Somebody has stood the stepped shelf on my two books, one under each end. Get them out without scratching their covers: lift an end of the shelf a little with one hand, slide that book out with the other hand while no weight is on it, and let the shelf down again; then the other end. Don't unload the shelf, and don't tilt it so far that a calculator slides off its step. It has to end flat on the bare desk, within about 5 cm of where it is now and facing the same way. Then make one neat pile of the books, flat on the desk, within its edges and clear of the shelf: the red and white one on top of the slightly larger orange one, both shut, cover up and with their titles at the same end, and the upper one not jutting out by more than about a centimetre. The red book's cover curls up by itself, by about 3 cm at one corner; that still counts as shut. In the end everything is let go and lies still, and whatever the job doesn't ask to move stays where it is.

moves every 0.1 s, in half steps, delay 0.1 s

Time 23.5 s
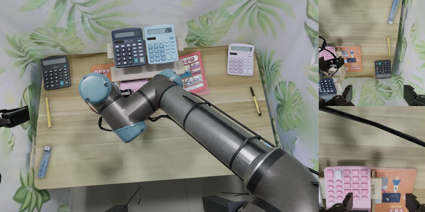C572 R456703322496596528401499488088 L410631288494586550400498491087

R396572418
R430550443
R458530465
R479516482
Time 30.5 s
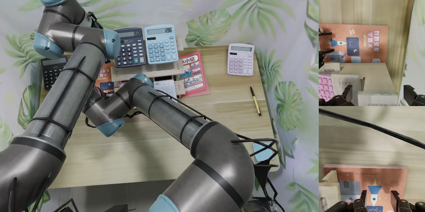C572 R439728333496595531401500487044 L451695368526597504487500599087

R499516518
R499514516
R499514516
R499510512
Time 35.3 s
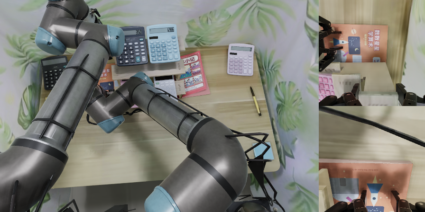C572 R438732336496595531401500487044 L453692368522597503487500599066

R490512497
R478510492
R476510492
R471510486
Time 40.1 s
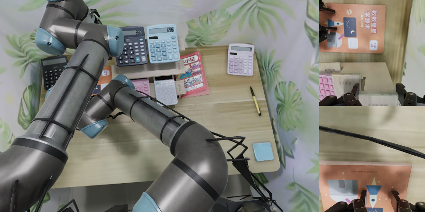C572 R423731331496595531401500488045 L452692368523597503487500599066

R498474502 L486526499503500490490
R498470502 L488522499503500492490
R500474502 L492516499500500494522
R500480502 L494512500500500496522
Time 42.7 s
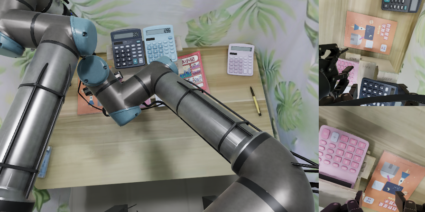C572 R451700334486595527413501451059 L444663353527596509469500595071

R636410510498446498509 L512400363502446498482
R648402511498442498506 L513392351502440498490
R616424506498454498510 L511416382502454500482
R620422507498452498509 L511416378502452500482
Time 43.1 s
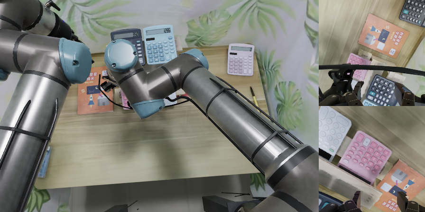C572 R466689335481596523426501433066 L445651338525596515449500586057

R624418507500452498506 L511414372502450500490
R598436505500462498505 L507430398500460498491
R570454503500472500500 L505448426500472498500
R542474501500484500500 L503470456500484498500
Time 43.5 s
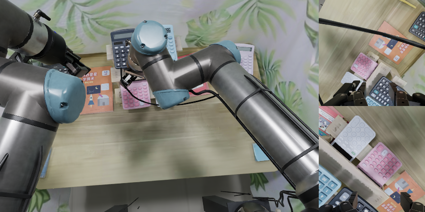C572 R480680336478596518440501420074 L447642324521596520433499574043

R522488500500492500500 L502484478500492500500
R512496501 L501490488
R506500500 L500494494
R504500500 L502496496
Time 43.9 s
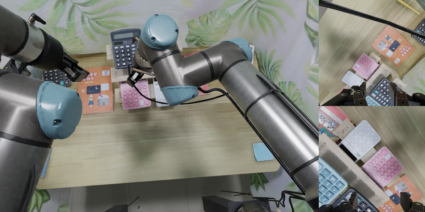C572 R483677336477596517444501417074 L447639320520596521429500571043

L502496496
L502496496
L502496496
L500496496
R540476503498484500505 L500496498
R578450506498470498505
R614424508498454498509
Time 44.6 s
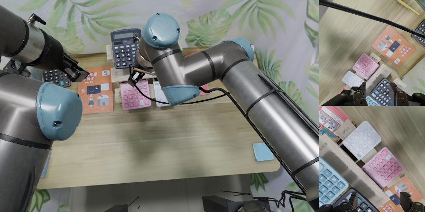C572 R485677336477596517445501416074 L447639320520596521429500571043

R636406510498446498509
R648396511498440498509
R614420506500454500509
R616418506500452500505
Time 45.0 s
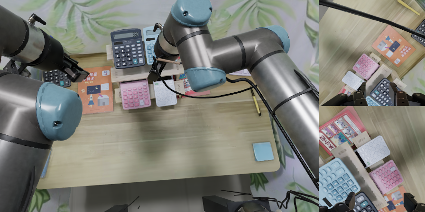C572 R500667337475596510464501407083 L447639320520596521429500571043

R582442504500466500505
R558458504500478500500
R534476502500488500500
R516486501500494500500
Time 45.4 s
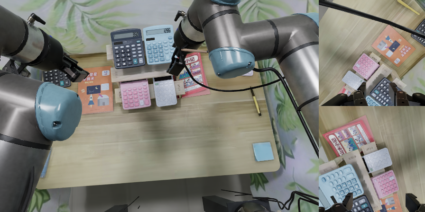C572 R511659338474596506479501402088 L447639320520596521429500571043

R508494501
R502496500
hold
hold
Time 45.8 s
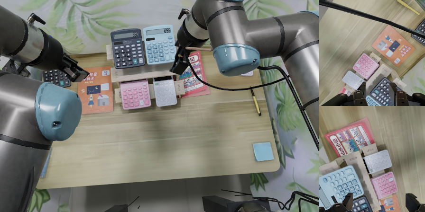C572 R512658338474596506481501402088 L447639320520596521429500571043

hold
R505508520500496500500
R515532567500486498500
R533570631500472498500
R553614686498458498500
R572650720498450498500
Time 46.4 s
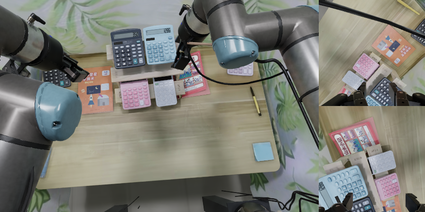C572 R514661345474596505486501401088 L447639320520596521429500571043

R561628677498458498500
R564634663498460500500
R555612626498468500500
R540582587498478500500
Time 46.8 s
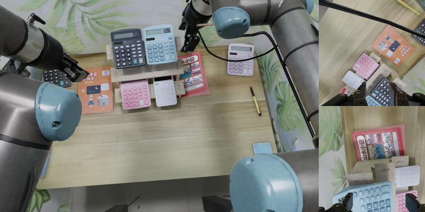C572 R521676368474597499505501400088 L447639320520596521429500571043

R526554554498486500500
R514532529500492500500
R507518515
R504512506
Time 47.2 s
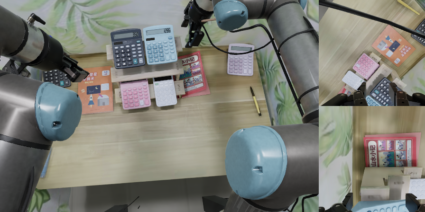C572 R525684376474597497512500401088 L447639320520596521429500571043

R502508504
R502506502
R500506502
R500506502
R500506500 L504504502
R500504500 L513510509498496500500
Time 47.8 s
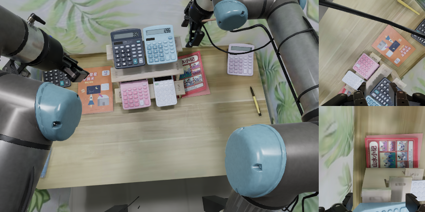C572 R525684377474597497513501401088 L447639320520596521429500571043

L528522522498490500500
L548538536496484502500
L568556551494478502500
L590572561492472503500
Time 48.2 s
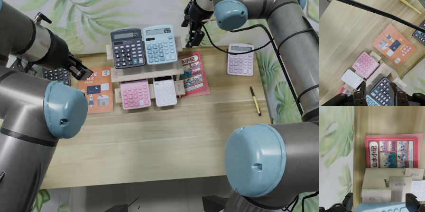C572 R525684377474597497513501401088 L450641322520596521427500568043

L611588570492468503500
L633604574492462505500
L653618575492458505500
L671630571494454506500
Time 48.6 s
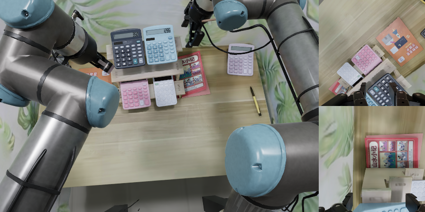C572 R525685377474597497513500401088 L462651330515597520418501558043

L686642564496450506500
L699652554498448506500
L706658541500448504500
L659622525500460504500
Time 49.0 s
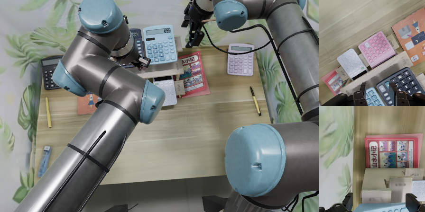C572 R525685377474597497513500401088 L484667339509598520408500540043

L661626516502460502500
L664630504504460502500
L677640495506456502500
L686648485508454501500
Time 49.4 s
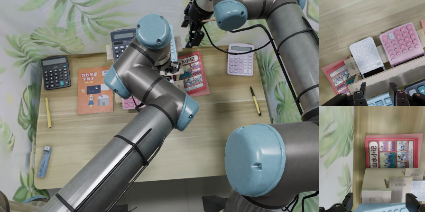C572 R525685377474597497513500401088 L504683341504597522403499523043

L682650475510454501500
L673644466510458499500
L657634461510462499500
L637620458510466497500
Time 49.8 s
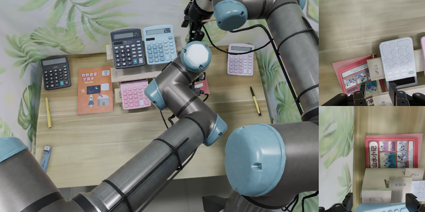C572 R525685377474597497513500401088 L526701339499597526400498504043

L615604460510470497500
L591584464508476497500
L566560473506482498500
L541540481504490498500
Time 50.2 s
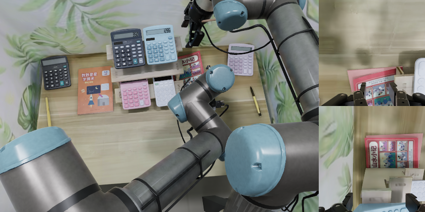C572 R525685377474597497513500401088 L540713334497596529400499491043

L525522488502494500500
L512512495
L506506496
L504504498
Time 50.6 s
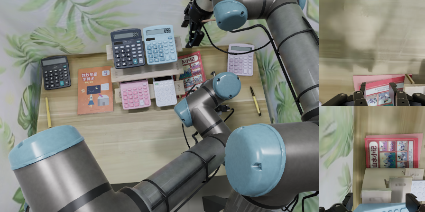C572 R525685377474597497513500401088 L544717333496595531401500488043

hold
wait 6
R498508500 L497508510
R496516500 L497514518
R494524500500502500500 L496522528
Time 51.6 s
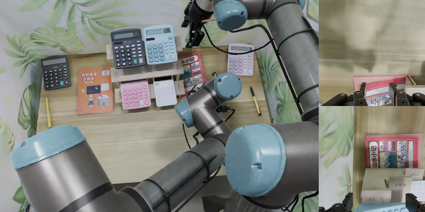C572 R525685377474597497513500401088 L545718333496595530401499487043

R492530499 L493526536
R492534499 L493528538
R492536499 L493530540
R492536499 L493530540
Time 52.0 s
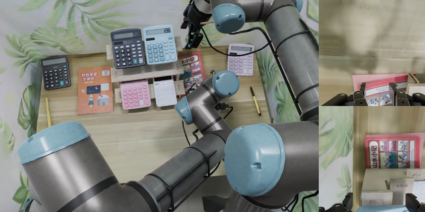C572 R525687377474597498512501401088 L544721336496595530401499488043

R492532499 L493528536
R492528499 L493528536
R494524500 L495528536500502498500
R494522500 L496526534
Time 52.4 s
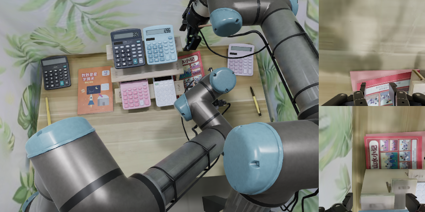C572 R524691377474597498512501401088 L543724341496595530401499488043

R494520500 L496526534
R494518498 L496524532
R496516498 L494522530
R496516498 L494520526
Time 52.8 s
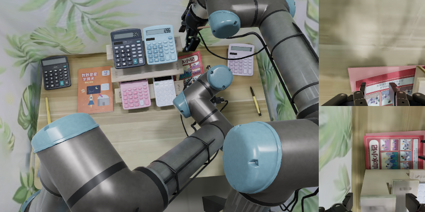C572 R524693377474597498512501401088 L543727344496595531401500488043

R496514500 L494518524
R496514500 L496516522
R496512500 L497514520
R496512500 L497512518
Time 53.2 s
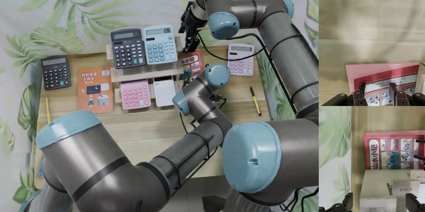C572 R523694377474597498512501401088 L543730347496595531401500488043

R498510498 L497512516
R498510498 L497510516
R498510498 L497508514
R498508500498502500460 L497506510
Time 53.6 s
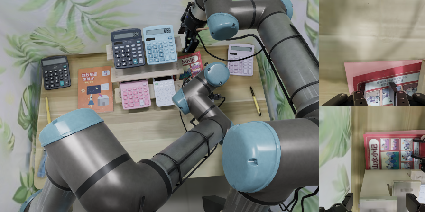C572 R523695377474597498512501401088 L542731349496595531401500488043

R498506500498502500460 L498504506
R498506500498502500460 L498502504
R498504500
R498504500500500500460
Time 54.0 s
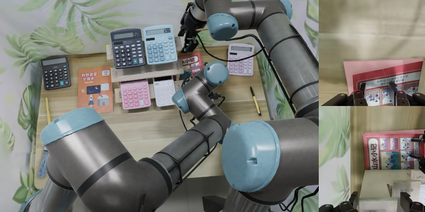C572 R523695377474597497511500401069 L542732350497595531401500488043

R498504500500500500460
R498504500500500500460
R498504500500500500460
R500502498
